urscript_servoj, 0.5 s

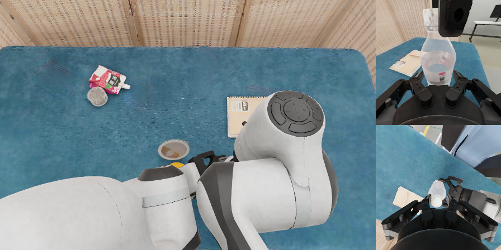R joints 6 -15 12 -145 6 132 113, 416 -111 223, 2 3 -100, -58 81 1, 44. L joints -16 15 -16 -143 -138 139 121, 422 -108 104, 38 -79 -47, -90 -44 0, 82. Camera 256 -5 858, 37 4 -93, 12 -99 0
servoj([0.1125, -0.2617, 0.2025, -2.5370, 0.1008, 2.3030, 1.9771]) # right
rq_move(122) # right
servoj([-0.2877, 0.2549, -0.2743, -2.4992, -2.4105, 2.4242, 2.1197]) # left
rq_move(9) # left

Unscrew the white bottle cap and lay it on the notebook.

servoj([0.0962, -0.2253, 0.2189, -2.4733, 0.0587, 2.2505, 2.0284]) # right
rq_move(255) # right
servoj([-0.2879, 0.2548, -0.2756, -2.4989, -2.4112, 2.4259, 2.1203]) # left
rq_move(177) # left
